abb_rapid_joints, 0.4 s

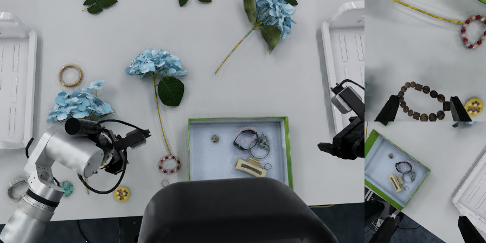R joints 16 -80 -20 -129 -82 65 -94, 261 -339 266, 22 24 -95, 57 -82 -7, 87. L joints -18 34 -20 -105 38 79 126, 279 183 70, 9 -24 -97, -92 -39 1, 69. Camera 166 13 1055, 18 -1 -98, -6 -100 0
T_ROB_R: MoveAbsJ [16.3,-80.2,-20.5,-129.5,-81.7,65.2,-94.5], vmax, fine, tool0;
T_ROB_R: g_MoveTo 86.8;
T_ROB_L: MoveAbsJ [-18.0,33.5,-19.8,-105.5,37.9,78.8,126.2], vmax, fine, tool0;
T_ROB_L: g_MoveTo 69.4;

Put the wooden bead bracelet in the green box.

T_ROB_R: g_MoveTo 87.6;
T_ROB_L: MoveAbsJ [-25.9,29.1,-28.0,-116.2,37.0,91.7,122.9], vmax, fine, tool0;
T_ROB_L: g_MoveTo 43.4;
